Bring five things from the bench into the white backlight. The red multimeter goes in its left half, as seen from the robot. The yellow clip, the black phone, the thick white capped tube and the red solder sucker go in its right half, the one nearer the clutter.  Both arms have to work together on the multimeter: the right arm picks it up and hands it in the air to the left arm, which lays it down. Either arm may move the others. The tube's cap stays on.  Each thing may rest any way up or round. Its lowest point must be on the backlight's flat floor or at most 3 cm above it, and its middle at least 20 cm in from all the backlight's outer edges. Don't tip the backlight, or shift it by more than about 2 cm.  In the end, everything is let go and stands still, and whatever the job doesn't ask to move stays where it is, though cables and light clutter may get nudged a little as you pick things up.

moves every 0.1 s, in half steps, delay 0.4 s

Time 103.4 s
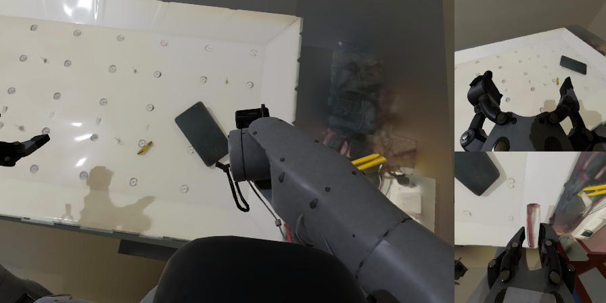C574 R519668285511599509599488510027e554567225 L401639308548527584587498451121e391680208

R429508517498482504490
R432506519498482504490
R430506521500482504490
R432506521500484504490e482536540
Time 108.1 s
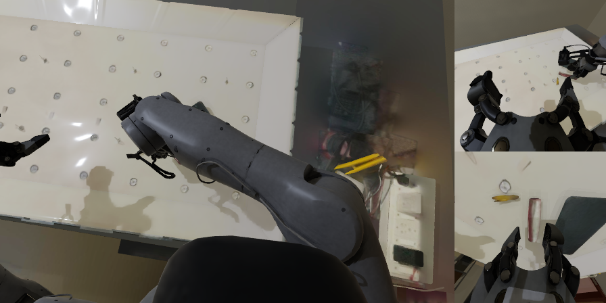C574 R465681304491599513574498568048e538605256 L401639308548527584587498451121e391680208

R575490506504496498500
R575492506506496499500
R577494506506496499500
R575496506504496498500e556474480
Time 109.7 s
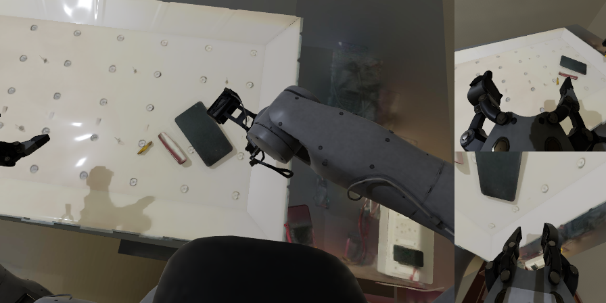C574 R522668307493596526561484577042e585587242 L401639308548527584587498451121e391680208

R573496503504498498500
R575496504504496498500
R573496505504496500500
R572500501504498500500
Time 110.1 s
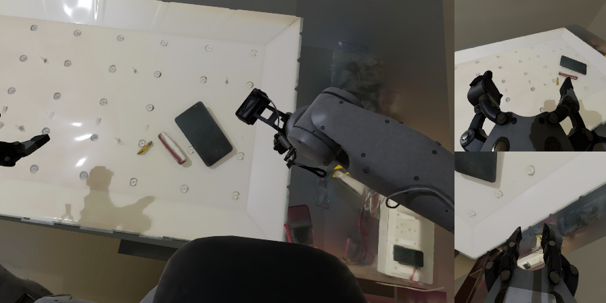C574 R537667308493595529559480578042e596587236 L401639308548527584587498451121e391680208

R574504499504496500500
R572506495504496500500e551528463
R569514489504498500500e550534461
R567522483504496500500
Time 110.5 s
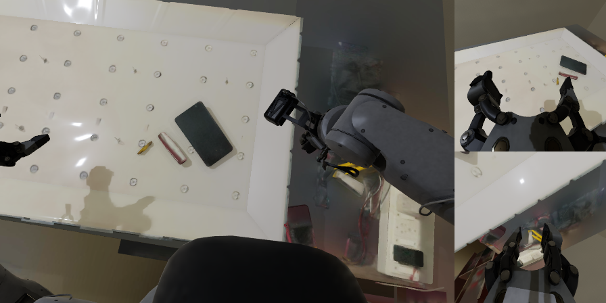C574 R552666309494595532556477579042e605590229 L401639308548527584587498451121e391680208

R564526481504496502500
R558534476
R551542469
R547544465
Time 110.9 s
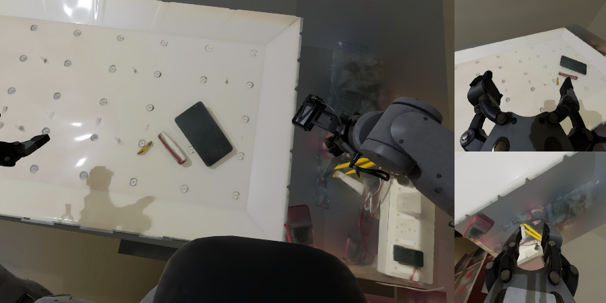C574 R566669308494594535552473581042e614595222 L401639308548527584587498451121e391680208

R539548464
R532552461
R526554459
R522554458
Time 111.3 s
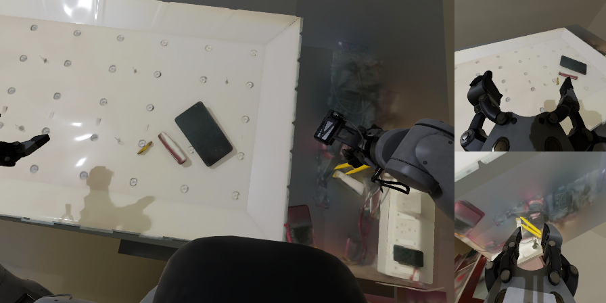C574 R577676303494593536552472581042e621602213 L401639308548527584587498451121e391680208

R518556456
R514554458
R507534473
R506528477
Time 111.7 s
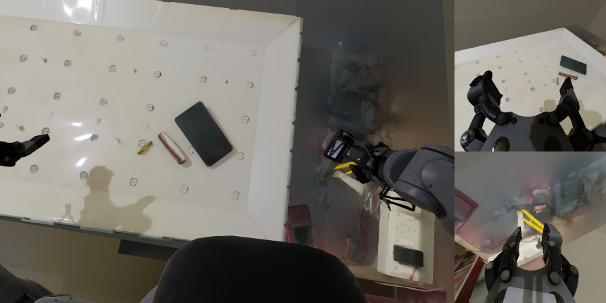C574 R584687295494593536552472581042e626610206 L401639308548527584587498451121e391680208

R508528479
R506528477
R504522483
R503518486
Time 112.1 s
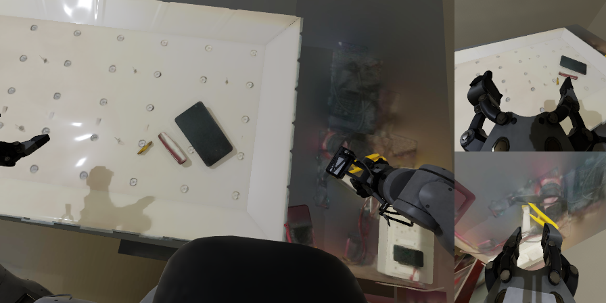C574 R587694289494593536552472581042e629617200 L401639308548527584587498451121e391680208

R501516488
R501512490
R501512490
R501512490
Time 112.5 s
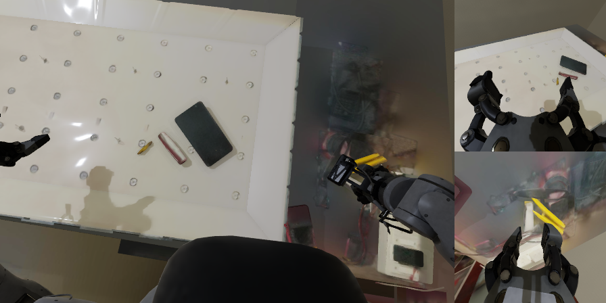C574 R588699286494593536552472580042e630622196 L401639308548527584587498451121e391680208

R501510490
R501510492
R499508494
R498504496
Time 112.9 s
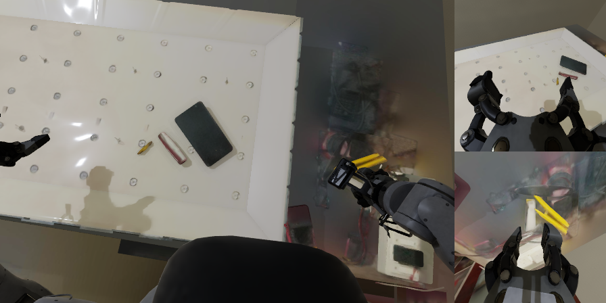C574 R589701285494593536553472580042e630624194 L401639308548527584587498451121e391680208

R498502496
hold
hold
hold
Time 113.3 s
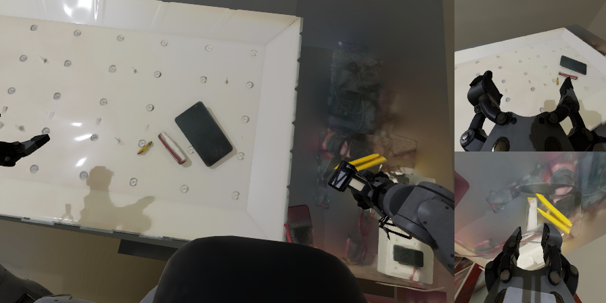C574 R589702284493593536553472580042e630625193 L401639308548527584587498451121e391680208

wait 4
R506512497491502487500
R514524495483506474500
R516540498485504475500
R512546503490502485500
R508534503495500492500
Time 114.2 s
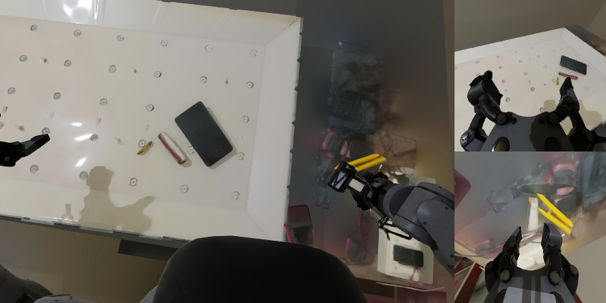C574 R590703283496594534553473580042e629623196 L401639308548527584587498451121e391680208

R505528506
R503528508
R505528506
R503522506
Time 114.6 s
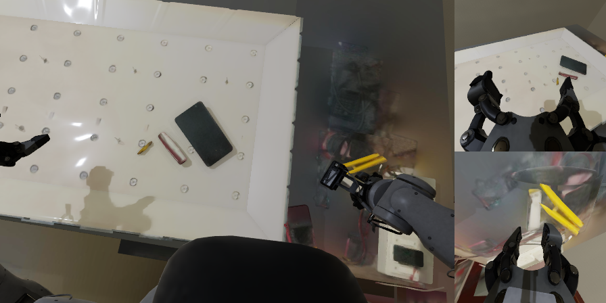C574 R593710283509596527551473581042e627616207 L401639308548527584587498451121e391680208

R503518506
R503514506
R502512504
R500512504
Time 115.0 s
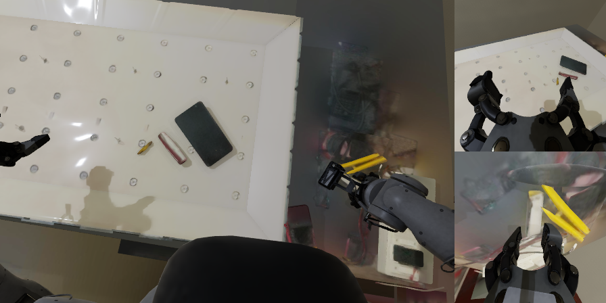C574 R593715284509596527551473581042e626616210 L401639308548527584587498451121e391680208

R500512504
R503512506
R500508504
R500502502
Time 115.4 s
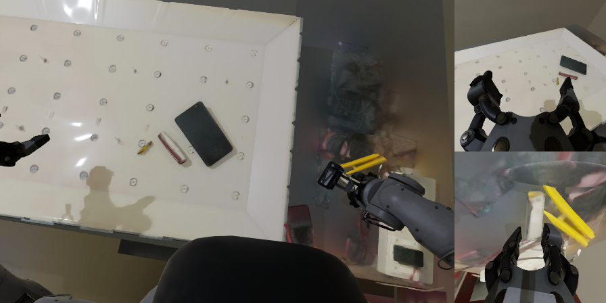C574 R594718285509596527551473581042e626616212 L401639308548527584587498451121e391680208

R500502502
R500502502500500502460
R500502502500500502460
R500502500500502500465
